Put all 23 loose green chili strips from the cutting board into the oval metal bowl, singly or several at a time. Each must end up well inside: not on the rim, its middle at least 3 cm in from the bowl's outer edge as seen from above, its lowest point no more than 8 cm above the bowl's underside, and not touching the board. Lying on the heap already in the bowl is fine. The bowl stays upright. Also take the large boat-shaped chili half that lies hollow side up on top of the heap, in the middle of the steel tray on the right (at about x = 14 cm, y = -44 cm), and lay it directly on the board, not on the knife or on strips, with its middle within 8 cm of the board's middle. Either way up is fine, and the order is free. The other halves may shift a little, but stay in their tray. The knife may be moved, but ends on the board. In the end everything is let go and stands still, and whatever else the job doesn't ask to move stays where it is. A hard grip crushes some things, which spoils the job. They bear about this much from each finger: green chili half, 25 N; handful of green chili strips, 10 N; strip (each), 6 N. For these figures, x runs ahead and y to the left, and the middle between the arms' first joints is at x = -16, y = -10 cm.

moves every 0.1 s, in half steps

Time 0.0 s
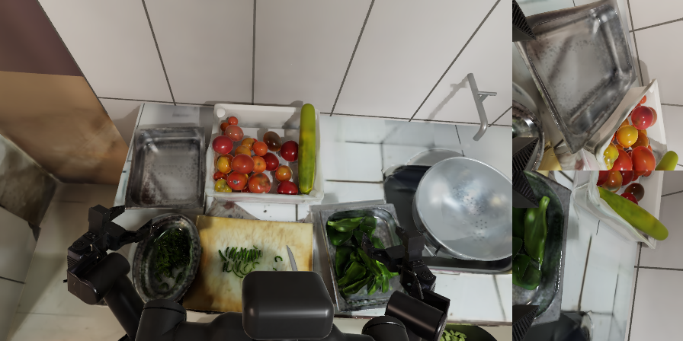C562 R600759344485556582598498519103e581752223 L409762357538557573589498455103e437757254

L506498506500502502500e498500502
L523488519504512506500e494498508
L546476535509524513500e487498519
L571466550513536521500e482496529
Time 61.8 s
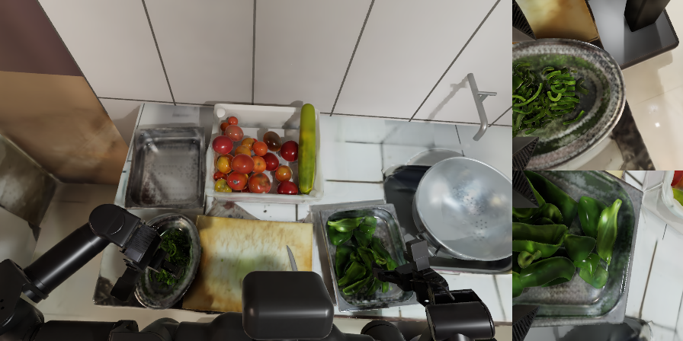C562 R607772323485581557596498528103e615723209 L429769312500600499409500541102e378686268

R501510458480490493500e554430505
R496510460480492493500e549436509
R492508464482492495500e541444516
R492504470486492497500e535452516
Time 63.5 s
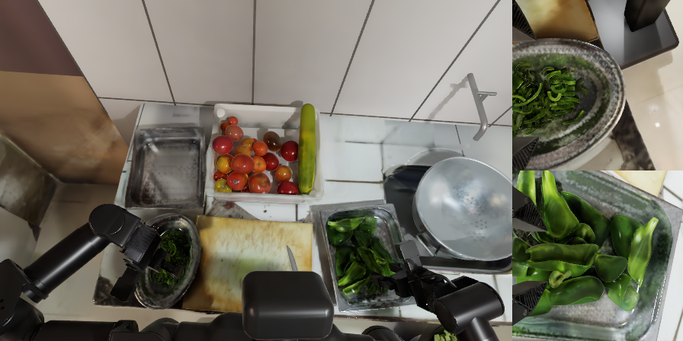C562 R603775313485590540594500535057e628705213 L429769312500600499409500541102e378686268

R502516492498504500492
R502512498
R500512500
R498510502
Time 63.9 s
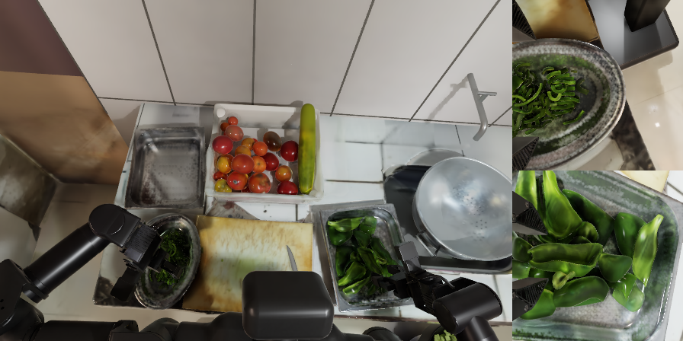C562 R603778312485590540594500534052e628703212 L429769312500600499409500541102e378686268

R498510504e509486510
R498510506e511486509
R500512500
R498512500
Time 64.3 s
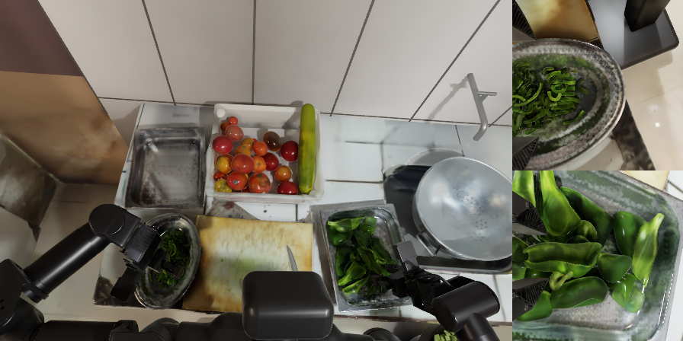C562 R603779313485590540594500534052e630702214 L429769312500600499409500541102e378686268

R498512502
R498510504
R500510504
R500506504
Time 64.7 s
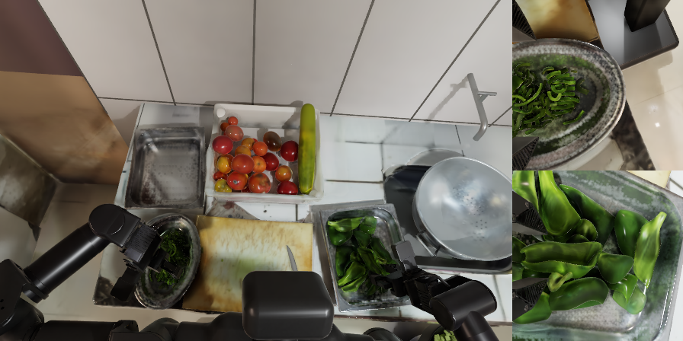C562 R603781314485590540594500534052e630702214 L429769312500600499409500541102e378686268

hold
hold
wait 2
R500500500500500500495
R500500500500500500495
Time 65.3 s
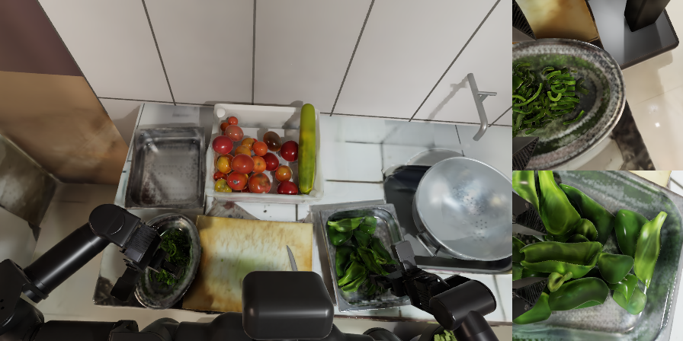C562 R603781314486590540594500534050e630702215 L429769312500600499409500541102e378686268

R500500500500500500490
R500500500500500500490
R500500500500500500490
R500500500500500500490
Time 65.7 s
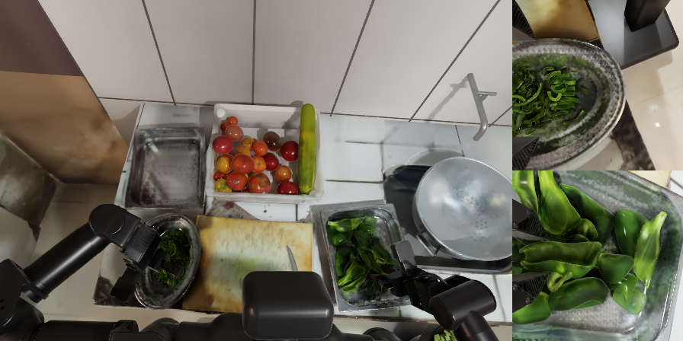C562 R603781314486590540594500534038e630702215 L429769312500600499409500541102e378686268

R500500500500500500490
R500500500500500500490
R500500500500500500490
R500500500500500500490
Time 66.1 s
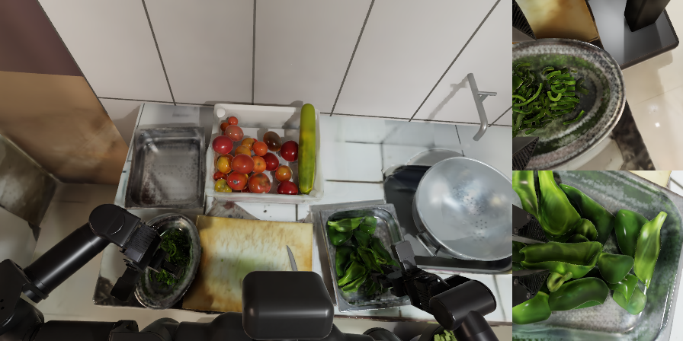C562 R603781314486590540594500534031e630702215 L429769312500600499409500541102e378686268

R500500500500500500490
R500500500500500500490
R500500500500500500495
R500500500500500500495
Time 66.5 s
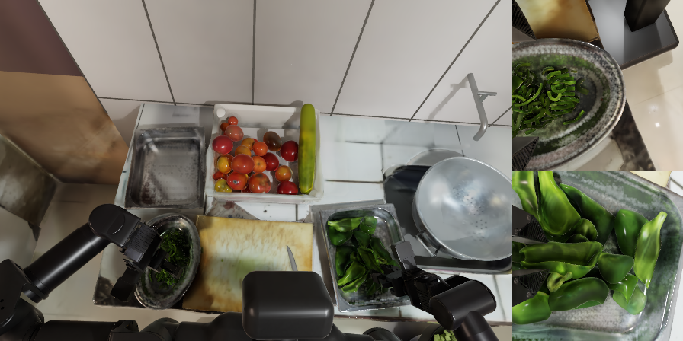C562 R603781314486590540594500534030e630702215 L429769312500600499409500541102e378686268

R500500500500500500495
R500500500500500500505
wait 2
R500492500
R500484500
R500452502
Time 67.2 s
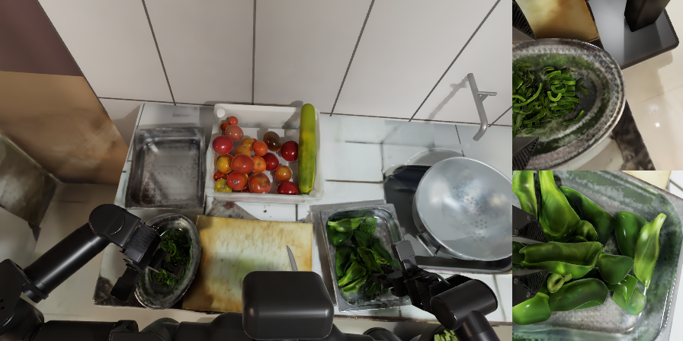C562 R602779313485591539594501534030e630702215 L429769312500600499409500541102e378686268

R502424504
R507410512
R507408512e517468515
R507408510e519452517
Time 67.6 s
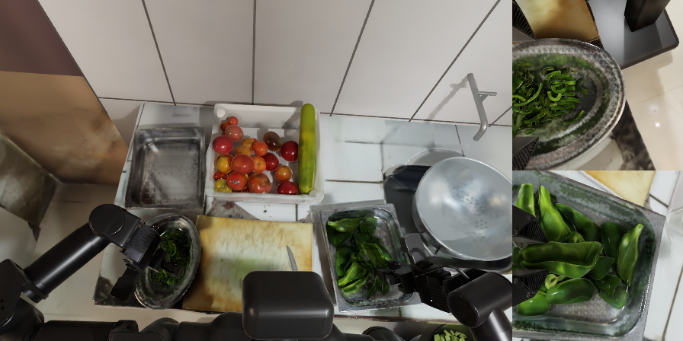C562 R601763314484590539594502534030e632699217 L429769312500600499409500541102e378686268

R512414503
R510450503
R508482508
hold
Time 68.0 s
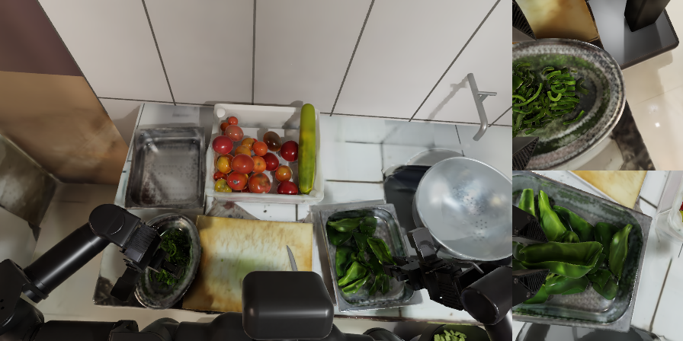C562 R603754314486590540594500534030e634695219 L429769312500600499409500541102e378686268

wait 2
R496500504500498500500e504496506
R487502523502494498500e509488521
R475504546506488498500e518480541
R460512565508484498500e524474559
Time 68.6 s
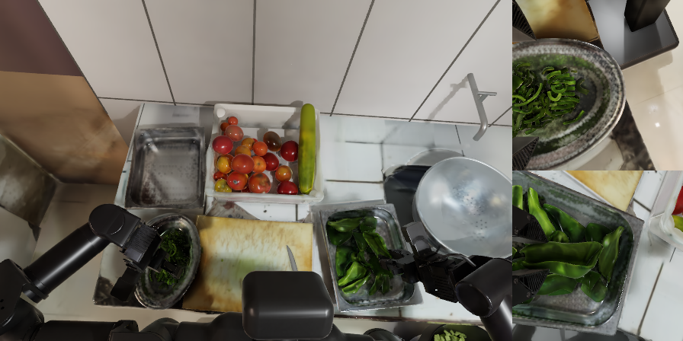C562 R599754321484589543592498539030e636692225 L429769312500600499409500541102e378686268

R438518576508478500500e527468579
R417528579510472499500e524464597
R394536576510468499500e519462611
R372546564508464502500e509466624
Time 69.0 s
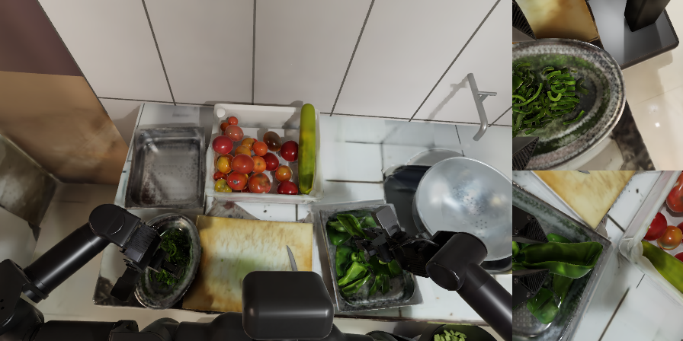C562 R581758339476585547583493555030e640685244 L429769312500600500409500541102e378686268

R355552551508458504500e498470632
R339560526508456508500e486478633
R330564498507454510500e474484632
R332562472505454510500e462488629
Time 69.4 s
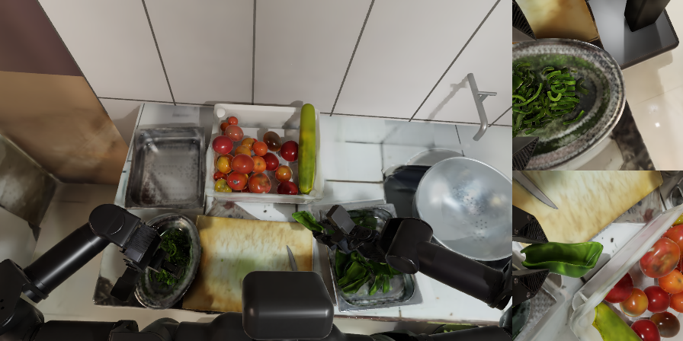C562 R549768345457579543563492577030e637681271 L429769312500600500409500541102e378686268

R335560450503454514500e451496623
R347556425499454514500e446502609
R366548412497458514500e444508596
R386538409497464514500e447510579
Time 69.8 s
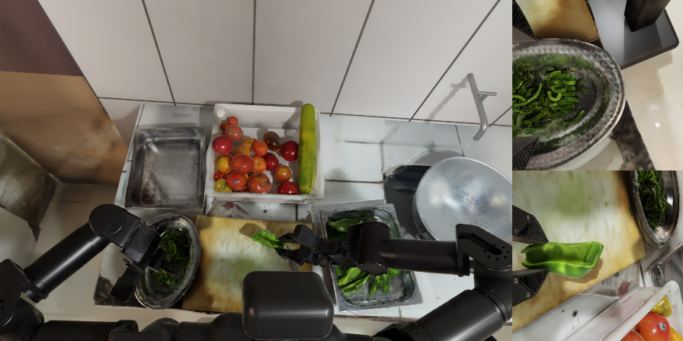C562 R518777331437573529538496593030e627681291 L429769312500600500409500541102e378686268

R413530415495470512500e452510561
R440522432494476508500e463510544
R467512458498486504500e477506525
R487506481e490504509
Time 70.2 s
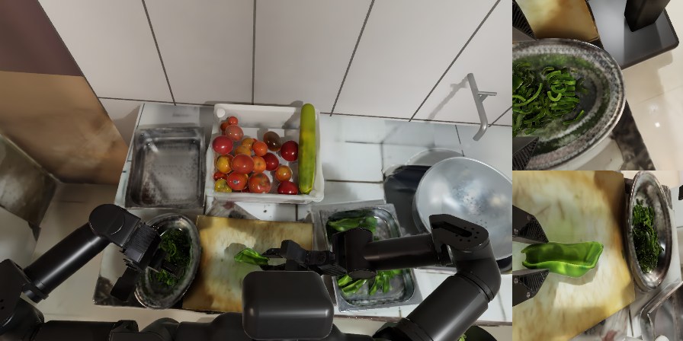C562 R508780320431570518525500597030e621682300 L429769312500600500409500541102e378686268

R498502492
hold
hold
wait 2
R500506500
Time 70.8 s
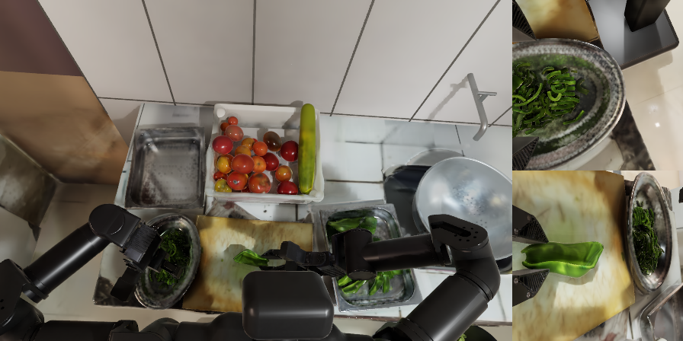C562 R508780320430570518524500597030e620683300 L429769312500600500409500541102e378686268

R500510500
R500512500
R500512500
R500514500
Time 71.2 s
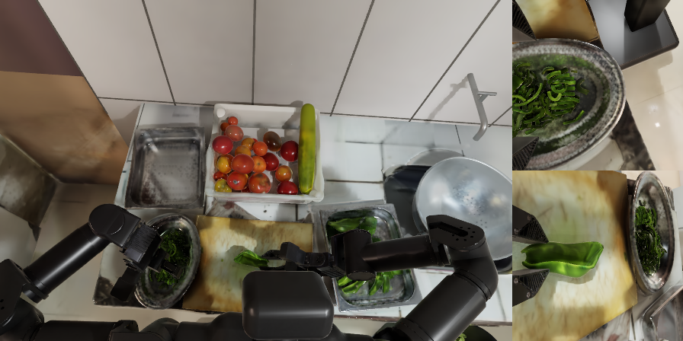C562 R508782320430569518524499597030e620684300 L429769312500600500409500541102e378686268

R500514500
R500514500
R500514500
R500514500
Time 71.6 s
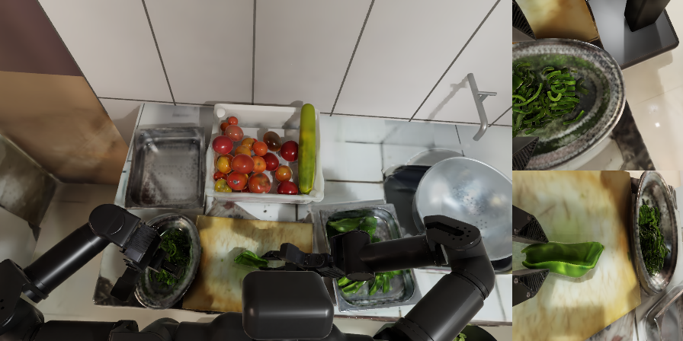C562 R508785320430569518524499597030e619686301 L429769312500600500409500541102e378686268

R500514500
R500510500
R500508500
R500508500
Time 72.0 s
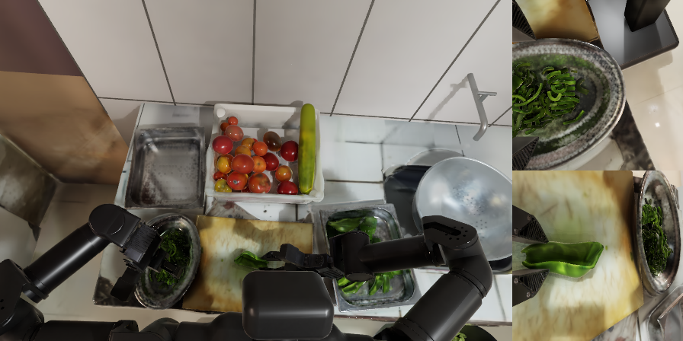C562 R508787320430569518524500597030e619687301 L429769312500600500409500541102e378686268

R500510500
R500510500
R500510500
R500510500
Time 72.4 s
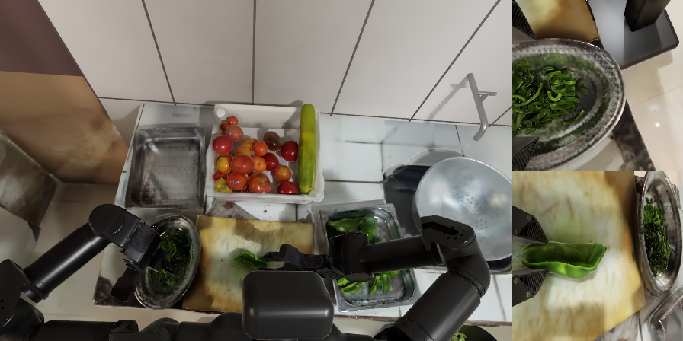C562 R507788320430569518524500597030e618688302 L429769312500600500409500541102e378686268

R502512500
R502512500
R500500500
R500500500
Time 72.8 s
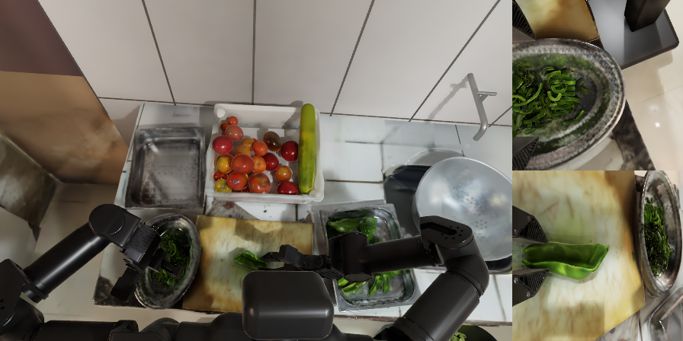C562 R507789320430569518524499597029e618688302 L429769312500600500409500541102e378686268

hold
hold
hold
R500502500500500502537
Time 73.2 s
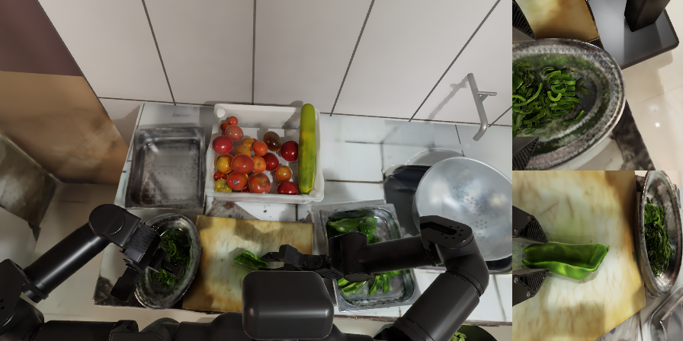C562 R507789320430569518524499597033e618688302 L429769312500600500409500541102e378686268

R500502500500500502537
R502502500500500500529
R500500500500500500512
hold
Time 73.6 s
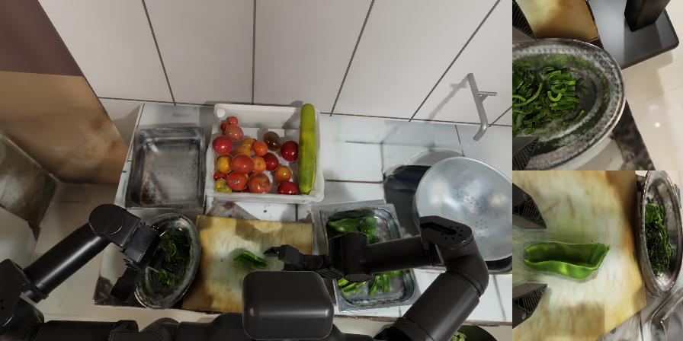C562 R507789320430569518524499597065e618688302 L429769312500600500409500541102e378686268

hold
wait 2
R500490500500500500510
R500480500500500500510
R508456500500500500518
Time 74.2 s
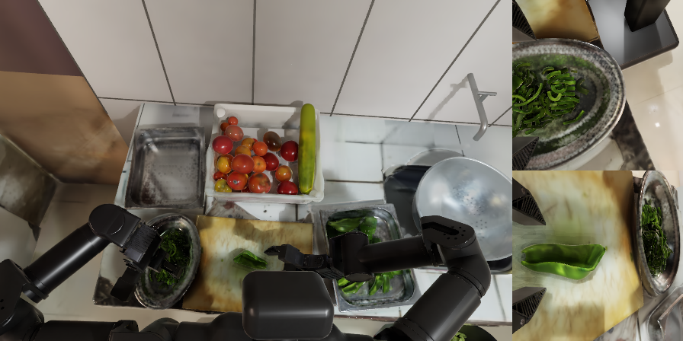C562 R507786319430569518524500597074e619686301 L429769312500600500409500541102e378686268

R514438499502500500513
R518428501502500500509
R518430499
R518430503
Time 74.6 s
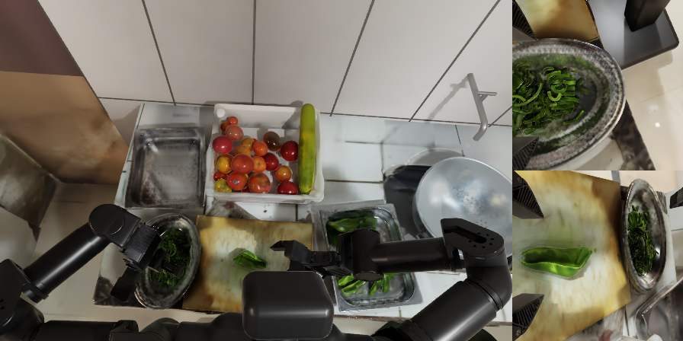C562 R510773318430569517524500597085e625678295 L429769312500600500409500541102e378686268

R518428501
R510454503
R502482506
hold
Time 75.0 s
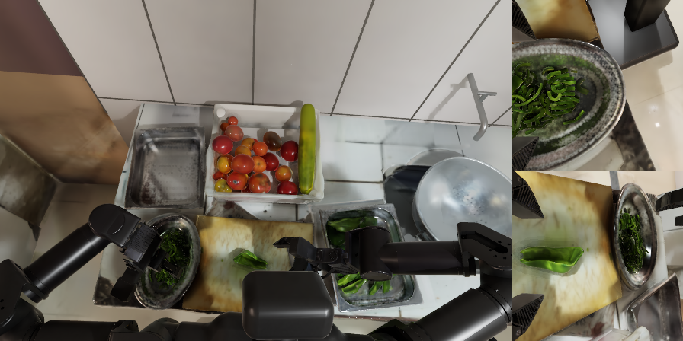C562 R512766319430569518524499597085e628674290 L429769312500600500409500541102e378686268

hold
hold
hold
hold
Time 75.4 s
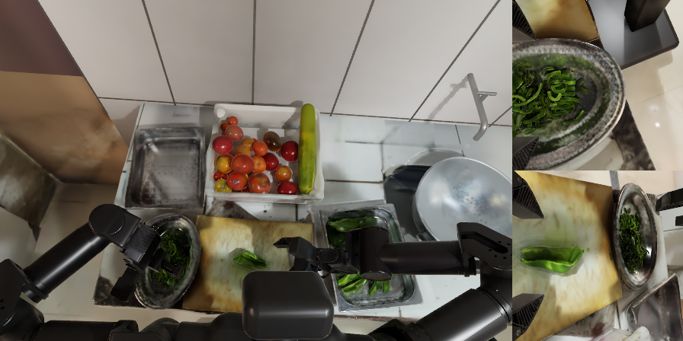C562 R512766319430569518524500597085e628674290 L429769312500600500409500541102e378686268

hold
hold
hold
hold
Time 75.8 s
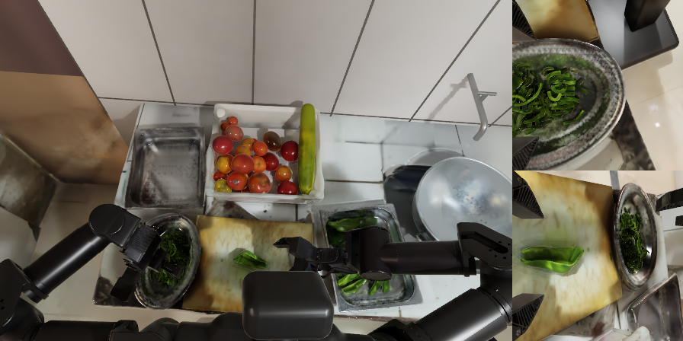C562 R512766319430569518524499597085e628674290 L429769312500600500409500541102e378686268

hold
hold
hold
hold
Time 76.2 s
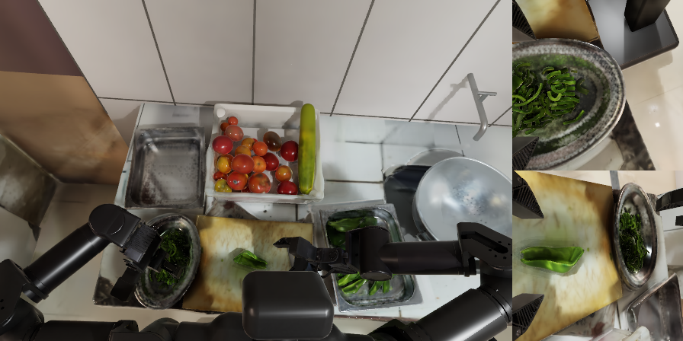C562 R512766319430569518524499597085e628674290 L429769312500600500409500541102e378686268

done
